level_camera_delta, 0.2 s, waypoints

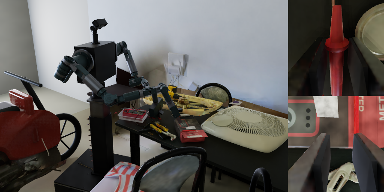R 240 759 1589, 45 89 6, 13 0 -99, 18. L 109 869 1869, 13 95 30, -49 32 -81, 18. Camera 897, 0 34 94, 100 0 0

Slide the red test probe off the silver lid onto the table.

R500500500500500501499 L502511510512488494485
